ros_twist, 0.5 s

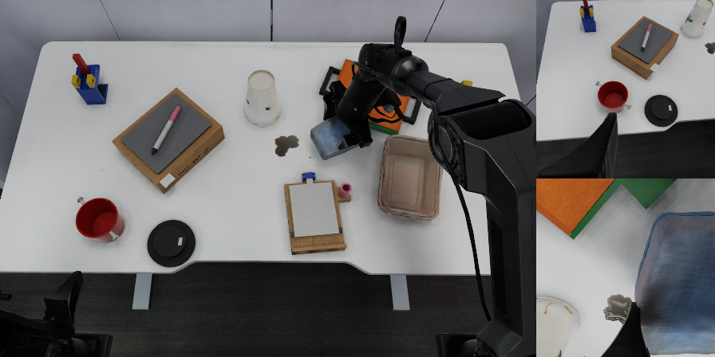R 439 -135 90, -4 19 -98, -92 -38 -4, 68. L 90 288 355, 76 -8 -64, -8 -100 3, 100. Camera 10 -2 857, 39 2 -92, 1 -100 -1

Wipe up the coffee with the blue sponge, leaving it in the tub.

right_twist: {linear: {x: 0.048, y: 0.101, z: -0.082}, angular: {x: 0.12, y: 0.08, z: -0.66}}
right_gripper: {position: 0.061}
left_twist: {linear: {x: 0.000, y: 0.000, z: 0.000}, angular: {x: 0.00, y: 0.00, z: 0.00}}
left_gripper: {position: 0.100}
